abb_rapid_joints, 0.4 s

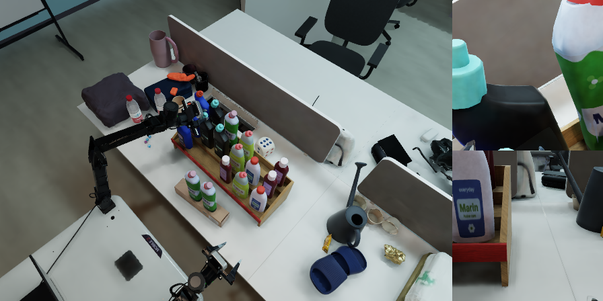R joints 1 3 0 3 2 -1, 249 -309 175, 100 -3 -3, -3 -100 2, 88. L joints -12 103 101 -12 3 24, 561 177 342, 92 -26 -29, -36 -86 -37, 36. Camera 46 -476 1364, 37 37 -85, 71 -70 1
T_ROB_R: MoveAbsJ [1.1,2.5,0.0,2.9,2.4,-1.1], vmax, fine, tool0;
T_ROB_R: g_MoveTo 88.4;
T_ROB_L: MoveAbsJ [-12.5,103.3,100.8,-12.1,3.0,24.5], vmax, fine, tool0;
T_ROB_L: g_MoveTo 35.7;

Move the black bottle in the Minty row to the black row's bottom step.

T_ROB_L: MoveAbsJ [-12.3,103.5,100.6,-12.1,3.4,24.9], vmax, fine, tool0;
T_ROB_L: g_MoveTo 58.1;
